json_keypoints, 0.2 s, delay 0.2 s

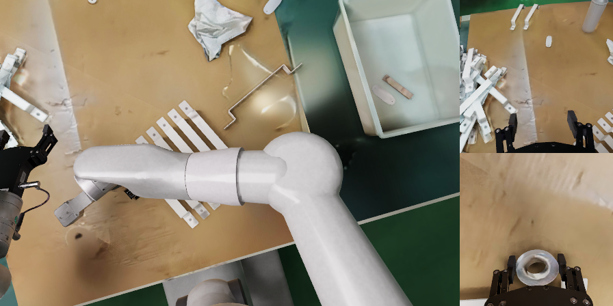R 338 142 30, -7 14 -99, 91 41 0, 57. L 458 231 273, 80 -11 -59, -13 -99 0, 70. Camera 300 -80 874, 5 -6 -100, -27 -96 4
{"right": {"points": [345.8, 125.2, 149.0, 303.0, 126.3, 30.6, 372.8, 157.7, 30.4]}, "left": {"points": [362.6, 243.8, 344.6, 452.2, 185.9, 273.3, 464.2, 275.6, 273.0]}}

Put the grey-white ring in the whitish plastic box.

{"right": {"points": [345.2, 132.3, 175.0, 321.7, 142.6, 56.4, 354.2, 157.4, 56.7]}, "left": {"points": [362.5, 243.5, 344.5, 452.1, 185.6, 273.2, 464.1, 275.4, 273.1]}}
